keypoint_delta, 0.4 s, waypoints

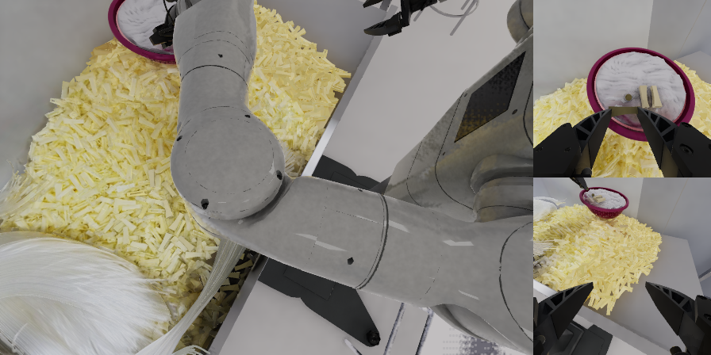R 290 567 640, -81 58 8, 8 -2 100, 89. L -220 488 500, -55 70 45, 72 13 68, 49. Camera 768, 0 96 29, 100 0 0

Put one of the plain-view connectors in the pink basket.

L459505563463482480525492540
